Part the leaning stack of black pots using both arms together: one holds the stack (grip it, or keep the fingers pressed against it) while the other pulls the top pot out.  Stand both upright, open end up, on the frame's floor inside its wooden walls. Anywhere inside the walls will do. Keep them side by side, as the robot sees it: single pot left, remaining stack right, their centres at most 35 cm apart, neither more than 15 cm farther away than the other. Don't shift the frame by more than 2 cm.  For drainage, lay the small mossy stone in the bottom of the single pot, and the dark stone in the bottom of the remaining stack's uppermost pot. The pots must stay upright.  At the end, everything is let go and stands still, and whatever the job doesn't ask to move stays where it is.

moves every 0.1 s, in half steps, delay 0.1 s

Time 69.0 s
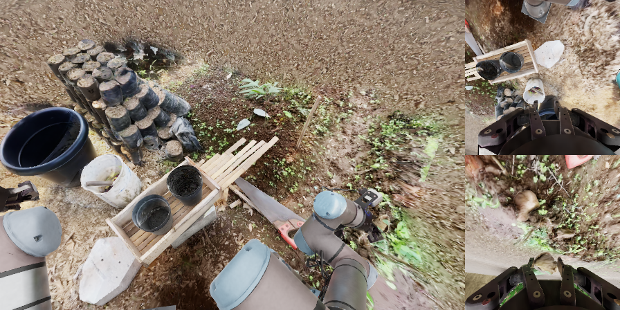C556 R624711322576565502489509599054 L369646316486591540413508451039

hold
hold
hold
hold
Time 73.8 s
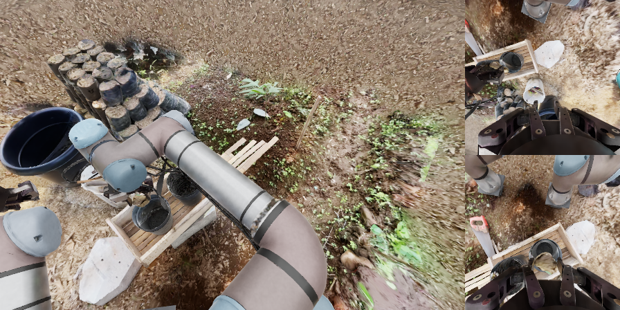C556 R424686334508599493405505468054 L369646316486591540413508451039

hold
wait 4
R500512502
R500524502
R500534502
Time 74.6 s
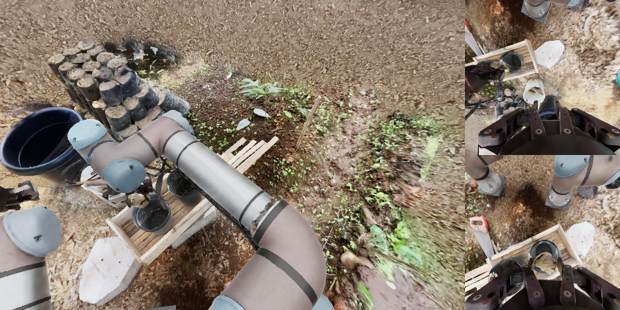C556 R424686334508599492406505467054 L369646316486591540413508451039

R500544502
R500548502
R500550502
R502542502
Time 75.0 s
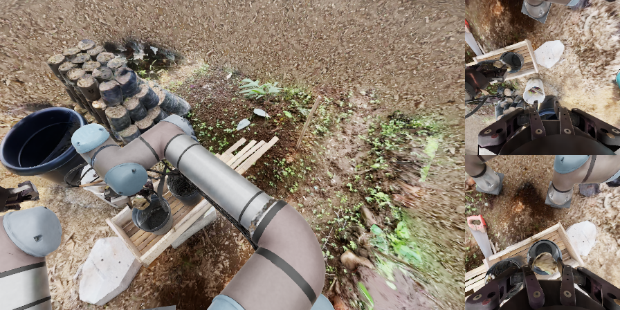C556 R424691334508599492406505467054 L369646316486591540413508451039

R502542502
R502542502
R502546502
R502548504
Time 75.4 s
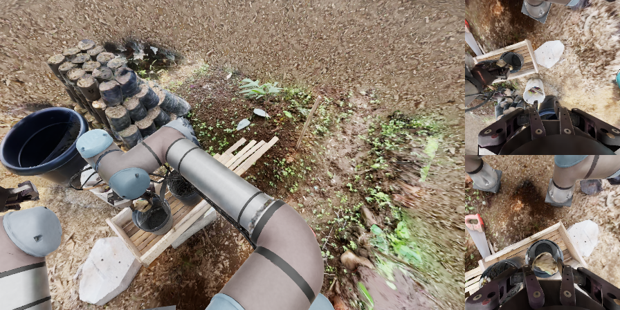C556 R424696334508599492406505467054 L369646316486591540413508451039

R502550504
R502552504
R502542502
R502542502
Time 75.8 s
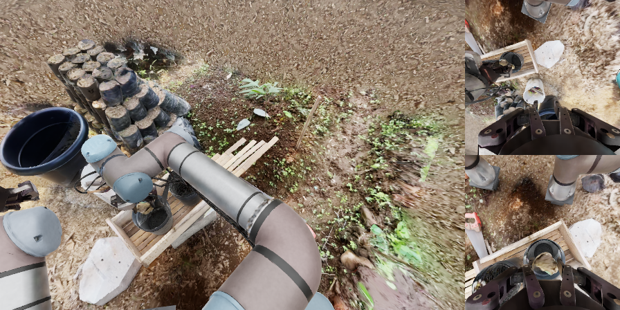C556 R424702334508599492406505467054 L369646316486591540413508451039

R502542504
R504546504
R504548504
R504550504
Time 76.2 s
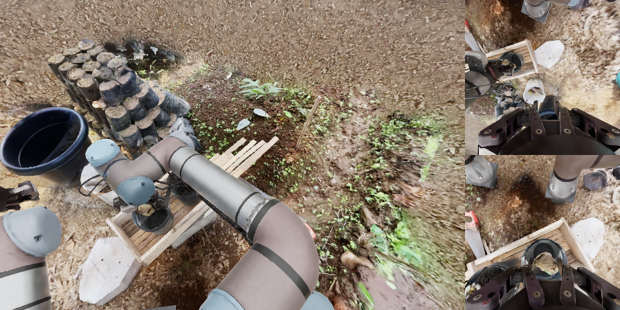C556 R424707334508599492406505467054 L369646316486591540413508451039

R504550504
R502540504
R502542504
R502542504
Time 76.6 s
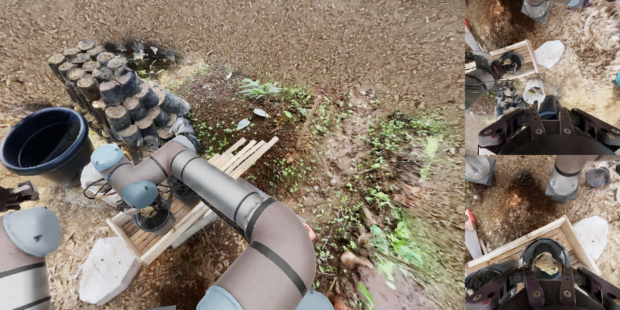C556 R424712335508599492406505467054 L369646316486591540413508451039

R504546504
R504548504
R504550504
R504550504
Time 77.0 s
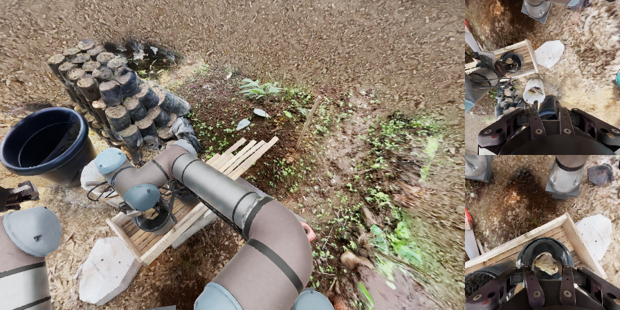C556 R424718335508599492406505467054 L369646316486591540413508451039

R504542504
R504536502
R504532502
R502530502
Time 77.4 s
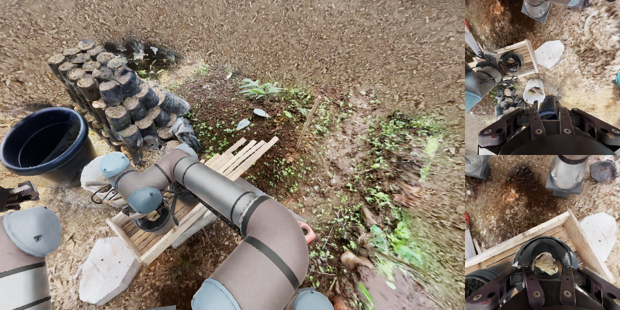C556 R424722336508599492406505467054 L369646316486591540413508451039

R502530502
R502530504
R502530504
R504522502
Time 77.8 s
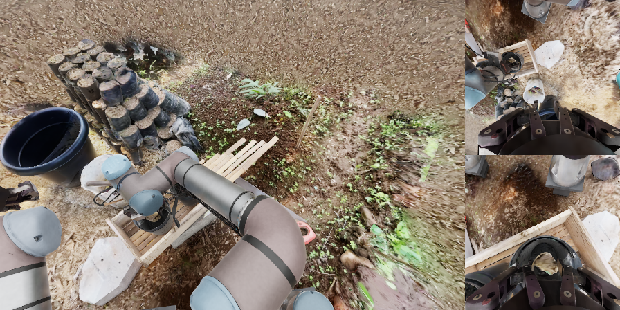C556 R424726336508599492406505467054 L369646316486591540413508451039

R504516502
R504510502
R502506502
R502504500500502500514
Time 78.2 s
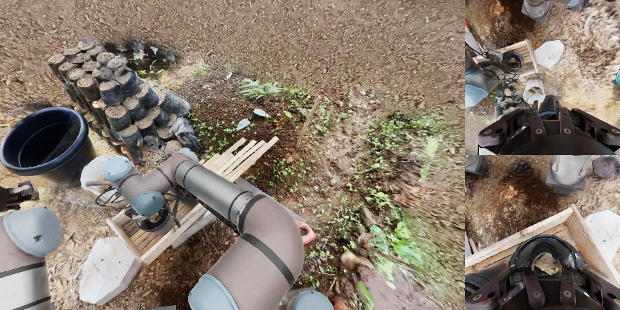C556 R424727336508599492406505467054 L369646316486591540413508451039

R502502500500502500507
R502500500500502500507
R500500500500500500507
hold
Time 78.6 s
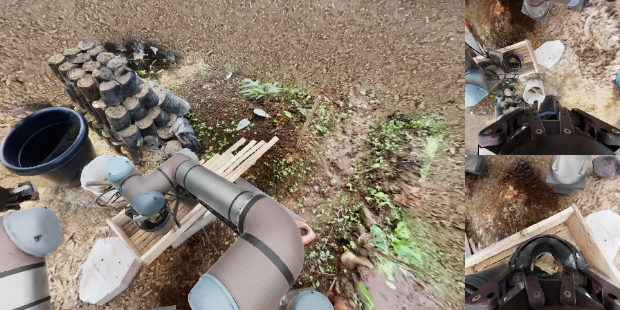C556 R425728336508599492405505468059 L369646316486591540413508451039

hold
R498486498
R498474498
R498462498
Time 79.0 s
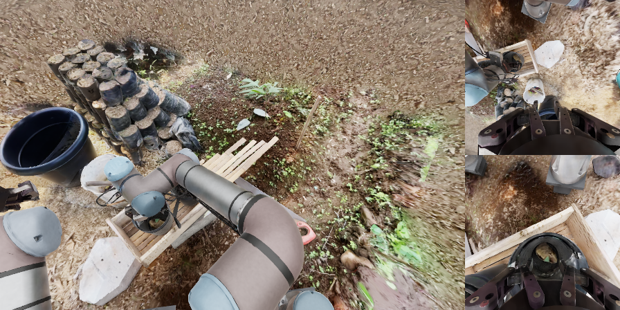C556 R425728336508599492405505468061 L369646316486591540413508451039

R496452498
R496454498
R498452496
R498452496
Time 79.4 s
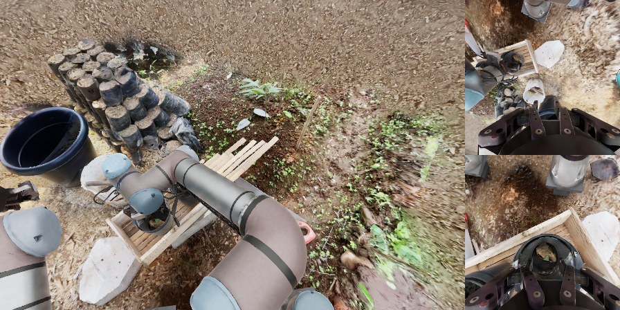C556 R425723336508599492405505468061 L369646316486591540413508451039

R498450496
R496448496
R496454496
R496452496502500500509
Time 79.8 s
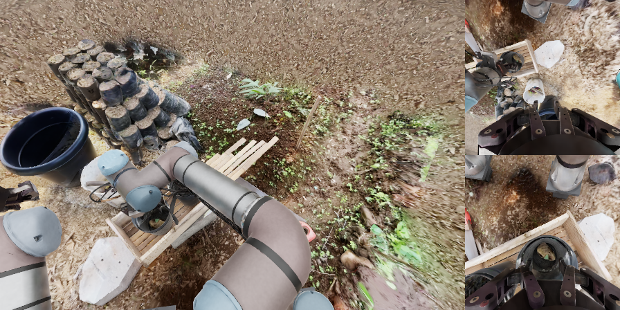C556 R425717335508599492405505468061 L369646316486591540413508451039

R496452496502500500509
R496450496502500500509
R498448496500500500509
R498446496
